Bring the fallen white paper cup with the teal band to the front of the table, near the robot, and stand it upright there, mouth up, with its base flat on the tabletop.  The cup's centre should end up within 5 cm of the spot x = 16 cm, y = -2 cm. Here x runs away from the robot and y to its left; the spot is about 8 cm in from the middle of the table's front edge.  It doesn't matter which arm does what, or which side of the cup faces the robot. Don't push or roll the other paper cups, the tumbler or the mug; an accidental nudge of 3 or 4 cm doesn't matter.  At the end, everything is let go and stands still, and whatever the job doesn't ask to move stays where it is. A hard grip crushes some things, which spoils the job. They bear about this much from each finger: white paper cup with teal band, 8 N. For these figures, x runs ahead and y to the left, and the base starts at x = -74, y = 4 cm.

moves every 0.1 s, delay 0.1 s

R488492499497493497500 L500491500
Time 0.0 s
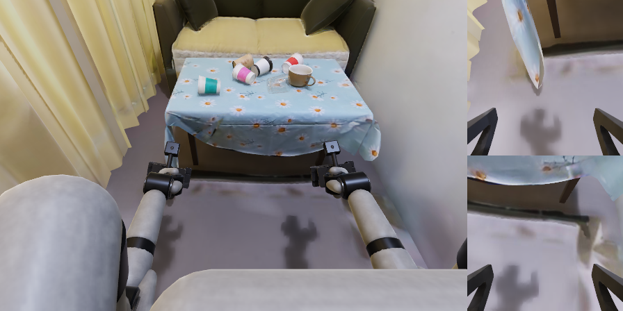C546 R580654384513565575598479502089e570601267 L443655385489566574598521496089e451601267

R474483499495486494500 L502482500
R468477500494482492500 L501477501
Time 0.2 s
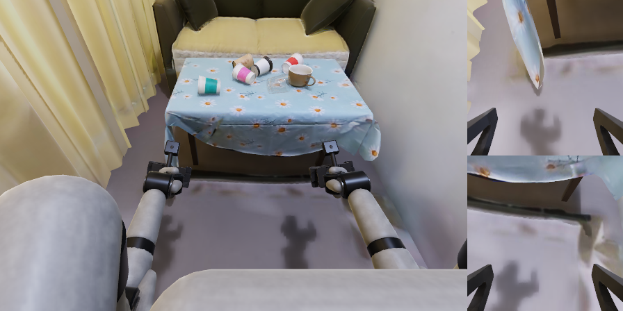C546 R577653383510568573597478507089e572601267 L443653385489566574598521496089e451601267

R473475501494482491500 L500478500
R476476500494483491500 L499479499
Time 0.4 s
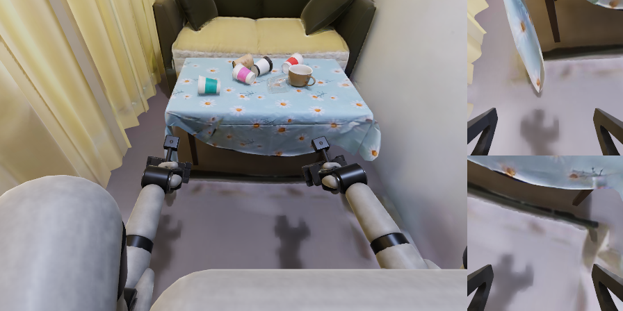C546 R569648383503571570593473524089e577598268 L443647385489566574598521496089e450601267

R474477499495483492500 L500478499
R473477499495483492500 L500478499
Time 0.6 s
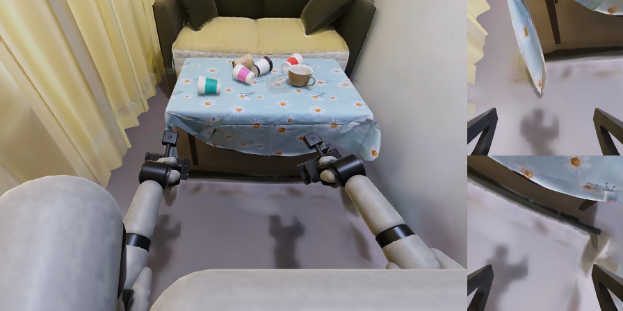C546 R564645383499573568590470533089e580596270 L443643385489566574598521496089e449601266

R474477498494483491500 L500478500e502501500
R475476499494483491500 L500478500e502500501
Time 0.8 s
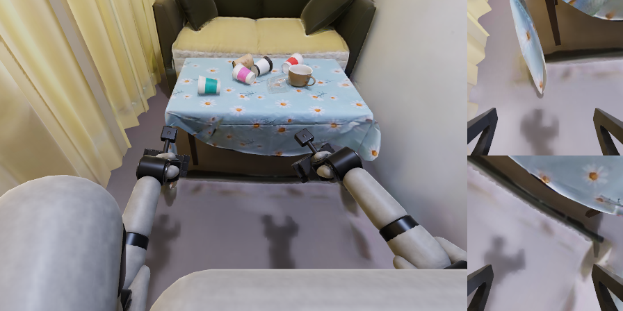C546 R558641382495576564584468545089e583592273 L443639385489566574598521496089e448600266

R475475501495483491500 L501478500
R475475500495483491500 L503478500
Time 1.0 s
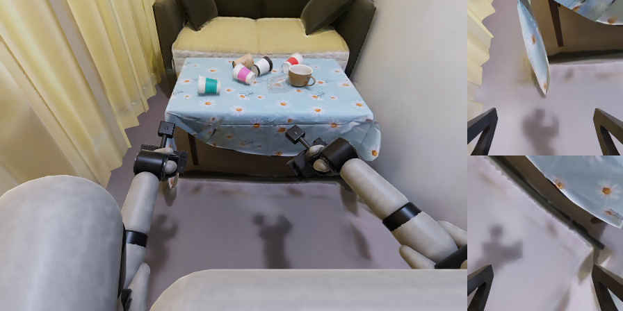C546 R552637382491580560576466556089e586587277 L442635384488566574598522496089e448600266

R475475500494483491500 L501477501
R476475500494483491500 L501475502
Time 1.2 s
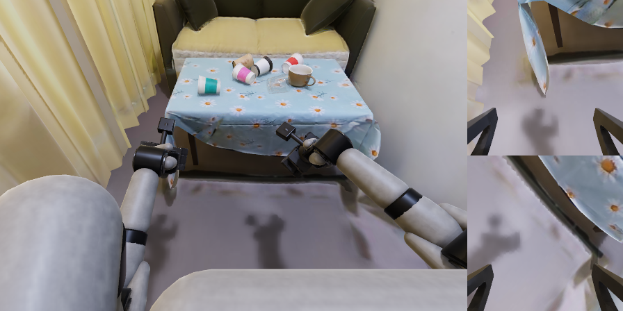C546 R545633381488583555566465566089e588581281 L443631384488566574598521496089e448600267

R476475501495483491500 L501476502
R477476500495484491500 L502476501
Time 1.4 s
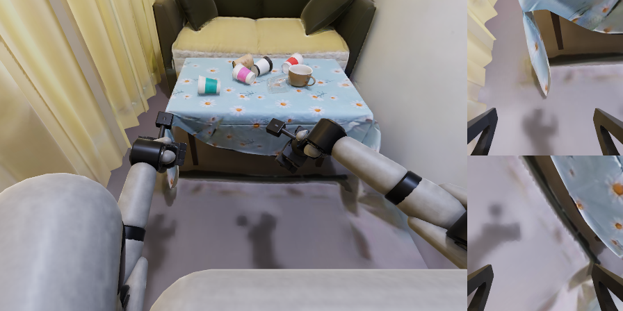C546 R539628381485585550555465576089e588575287 L443626384488566574598521496089e448599268

R477477500495484491500 L501476501
R476475501495484491500 L501476501
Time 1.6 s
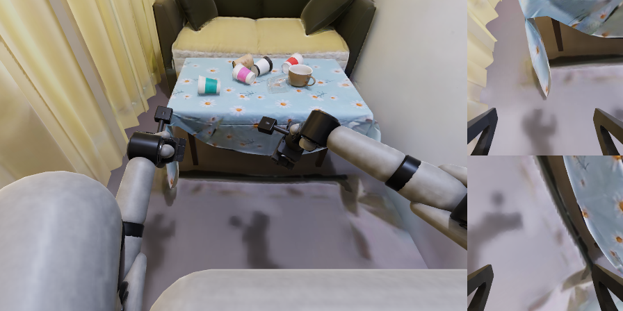C546 R535625380485589544544466583089e588568291 L443621384488566574598521496089e447599269

R471474501495483492500 L501476501
R468473501495482493500 L501476501
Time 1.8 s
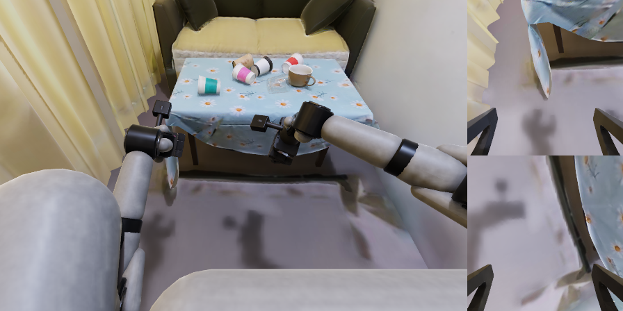C546 R530621379486591538533468589089e586561295 L443617384488566574598521496089e446598270

R469474501496482493500 L501475502
R470475500496482492500 L501475501
